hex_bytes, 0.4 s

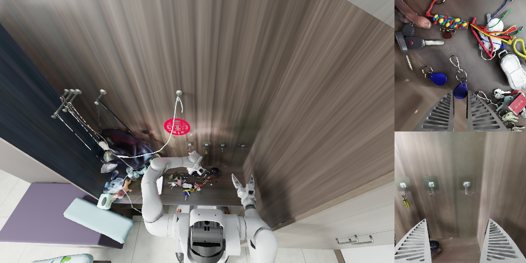R 299 1106 473, 3 34 94, 100 3 -4, 119. L -61 1408 637, -13 99 11, -65 0 -76, 27. Camera 1446, -1 79 62, 100 1 0

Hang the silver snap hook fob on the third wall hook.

8008008008008008000318027FB7F68088067F2E60
